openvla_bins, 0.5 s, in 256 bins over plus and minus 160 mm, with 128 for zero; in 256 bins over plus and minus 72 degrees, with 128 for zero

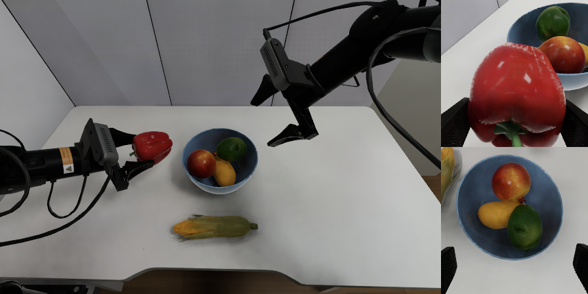R 95 -56 437, -60 48 64, -25 -87 42, 99. L -185 10 486, 70 -13 71, 54 74 -40, 71. Camera 523, -2 -65 -76

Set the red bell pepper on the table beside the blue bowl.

129 128 128 128 128 128 255 112 168 179 110 125 121 77
